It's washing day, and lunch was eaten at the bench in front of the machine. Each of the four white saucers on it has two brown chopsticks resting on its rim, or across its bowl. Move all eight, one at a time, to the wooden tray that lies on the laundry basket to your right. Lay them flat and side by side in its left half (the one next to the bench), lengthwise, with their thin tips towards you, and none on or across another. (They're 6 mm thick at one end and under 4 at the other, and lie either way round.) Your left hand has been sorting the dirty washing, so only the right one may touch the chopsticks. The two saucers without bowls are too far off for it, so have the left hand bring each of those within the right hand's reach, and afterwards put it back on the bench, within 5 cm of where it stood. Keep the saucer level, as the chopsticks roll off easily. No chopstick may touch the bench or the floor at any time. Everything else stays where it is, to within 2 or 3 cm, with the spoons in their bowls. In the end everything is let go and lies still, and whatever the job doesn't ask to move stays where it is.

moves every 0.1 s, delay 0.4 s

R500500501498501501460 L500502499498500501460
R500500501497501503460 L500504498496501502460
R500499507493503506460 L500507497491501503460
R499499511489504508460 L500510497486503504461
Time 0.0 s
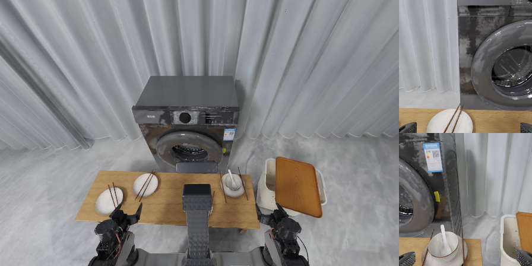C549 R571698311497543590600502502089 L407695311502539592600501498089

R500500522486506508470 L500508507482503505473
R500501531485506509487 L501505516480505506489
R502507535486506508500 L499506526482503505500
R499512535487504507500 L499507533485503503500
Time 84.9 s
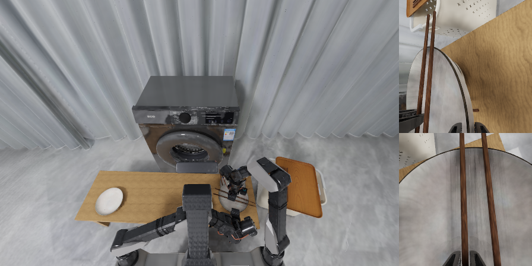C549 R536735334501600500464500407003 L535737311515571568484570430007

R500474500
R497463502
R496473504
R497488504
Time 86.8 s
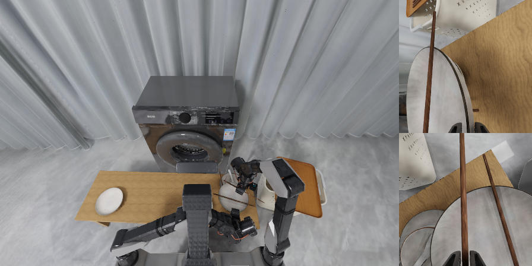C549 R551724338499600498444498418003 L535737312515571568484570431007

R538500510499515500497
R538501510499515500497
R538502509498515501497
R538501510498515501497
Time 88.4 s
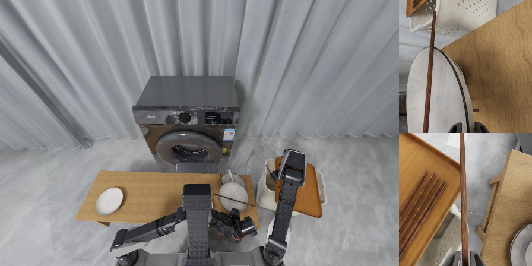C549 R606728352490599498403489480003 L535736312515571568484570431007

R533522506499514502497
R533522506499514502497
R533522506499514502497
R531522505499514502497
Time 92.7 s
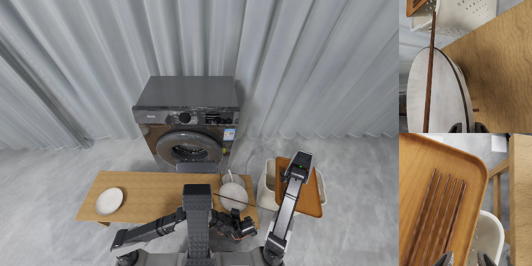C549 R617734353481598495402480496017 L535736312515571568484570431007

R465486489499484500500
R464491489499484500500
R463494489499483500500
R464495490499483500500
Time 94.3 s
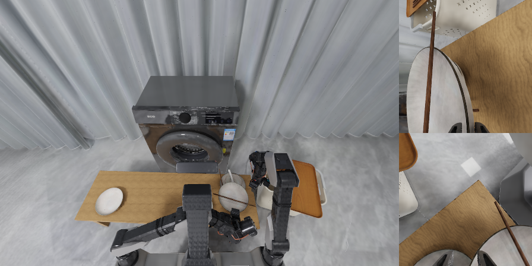C549 R563725336495596471439474425017 L535736312515571568484570431007

R480499492499490499500
R477500492498490500500
R486499496499494500500
R489499497499494500500
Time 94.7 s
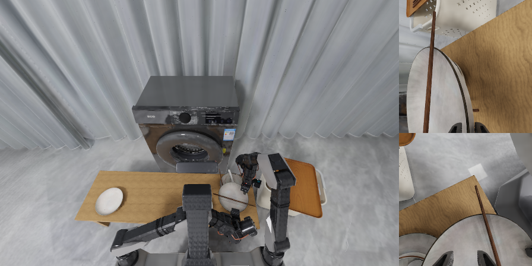C549 R553724332501596471452475416017 L535736312515571568484570431007

R490499497500493500500
R489500497500493500500
R491499497499494499500
R492499498499495499500
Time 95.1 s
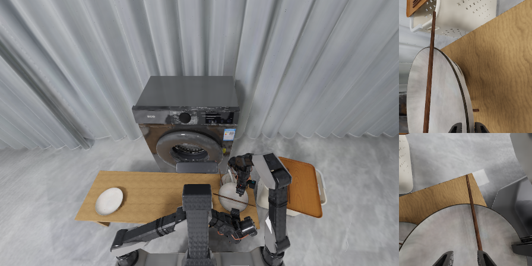C549 R547724330504595469460473412017 L535736312515571568484570431007

R493499499500497500500
R494499499500497500500
R493499498500496500500
R494500498500496500500
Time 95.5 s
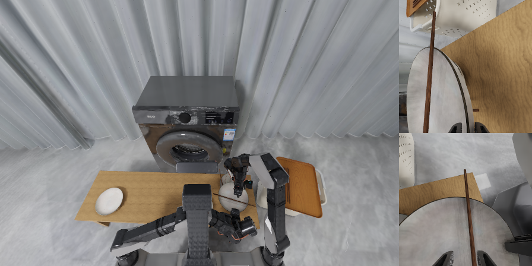C549 R543724329507595469467473410017 L535736312515571568484570431007

R496500499
hold
hold
hold
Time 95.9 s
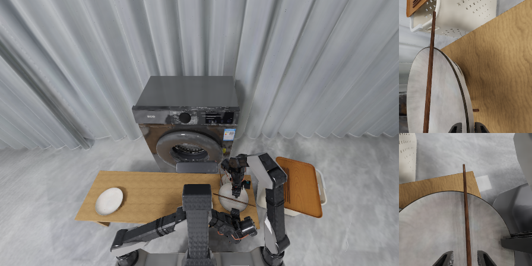C549 R541724328508595469471472408017 L535736312515571568484570431007

hold
hold
hold
hold
R501508497
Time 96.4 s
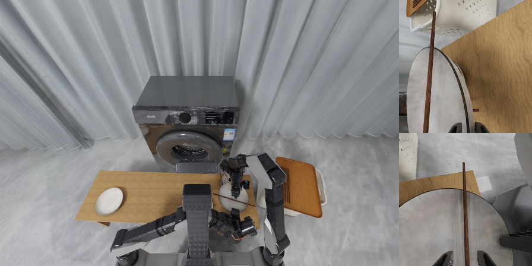C549 R540724328508595469471473408017 L535736312515571568484570431007

R502518494
R503523491
R504524491
R504518493
R504512495
R503507497
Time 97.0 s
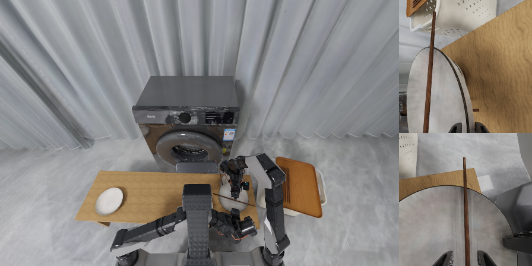C549 R540729327508595470472473408017 L535736312515571568484570431007

R502504499
R502502499500499500482
R501501500500499500482
R501501500500500500494
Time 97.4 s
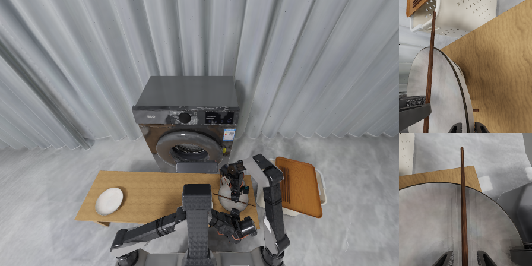C549 R541734325508595469472473408017 L535736312515571568484570431007

hold
hold
hold
R500495502
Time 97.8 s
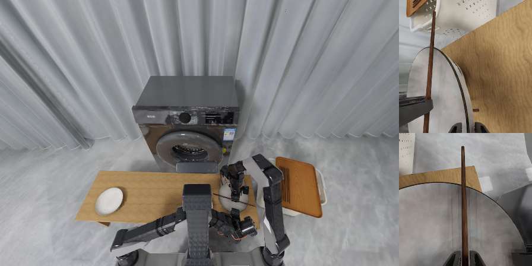C549 R541735325509595469472473408003 L535736312515571568484570431007

R500488504
R498475509
R495464513
R495474511
R497489505
R499497501
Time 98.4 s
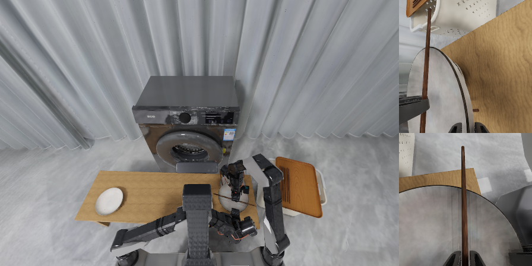C549 R542731325510594467473471408003 L535736312515571568484570431007

R499498500
hold
R500498499
hold
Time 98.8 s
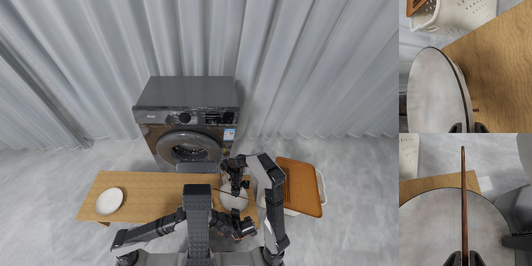C549 R541725328508595469472473408003 L535736312515571568484570431007

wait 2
R503499501500502500497 L497500500500499500494
R507500502500504499497 L495500501500498500494
R516499504501509499497 L489500504500496500494
R523499506502512499497 L484501506500495500494
R530499508503515499497 L477500509500493501494
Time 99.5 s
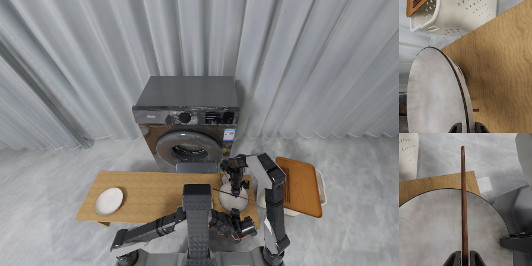C549 R541725328509595469472472408003 L535736312515571569484570431007

R534499509503515499497 L473500512500491501494
R536499510503515499497 L469500514500490501494
R536499510503516499497 L467500514500489501494
R536500510503516498497 L465500514500488502494
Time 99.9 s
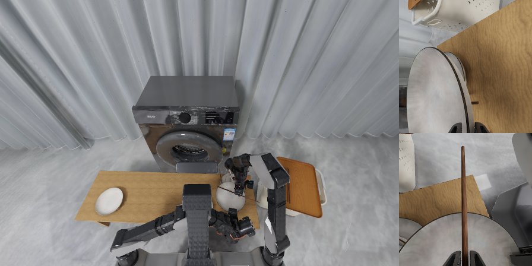C549 R548724330506595470459475412003 L530736313511571569490570430007

R536500509503515498497 L464501514500489502494
R536500509502515498497 L464501514500489502494
R536501509502516498497 L463501514500489502494
R536501509502515498497 L464500514500489502494
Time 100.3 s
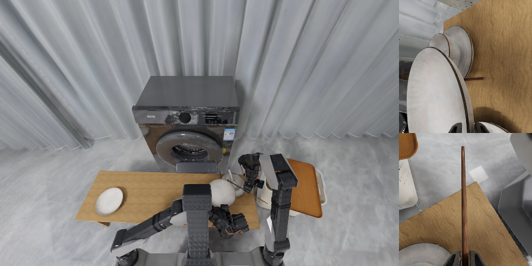C549 R562724333501596472442478422003 L518736318500571570503570429007

R536501510502515498497 L464500514500489502494
R537502510502515497497 L464501514500489502494
R537502510501515497497 L463501513500489502494
R536502509501515498497 L463501513499489503494
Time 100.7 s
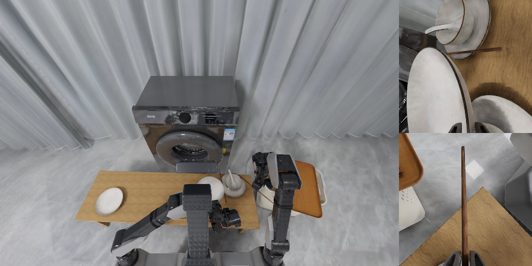C549 R575724336498597475427481434003 L505736323489571569515570430007

R536502509501515498497 L463501513499489503494
R536505508500515498497 L463501513499488502494
R536507508500515498497 L462502512499488502494
R535512507500516498497 L462502512499489503494
